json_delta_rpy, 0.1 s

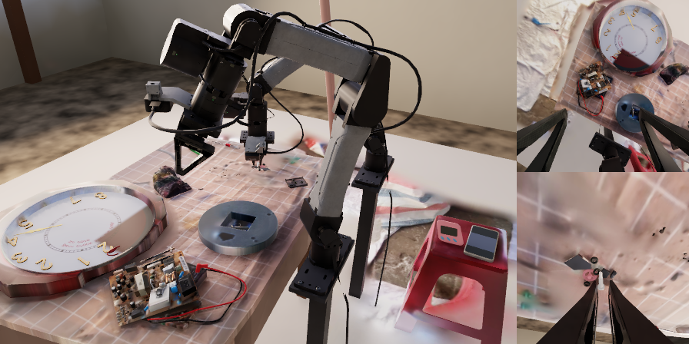R 334 -103 14, 1 0 -100, 91 41 1, 18. L 222 394 296, 41 20 -89, 47 -88 2, 98. Camera -200 939 644, 39 -77 -50, -89 -45 -1

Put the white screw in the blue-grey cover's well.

{"right": {"position": {"x": 0.3, "y": 0.3, "z": 0.1}, "grip": 0.17}}
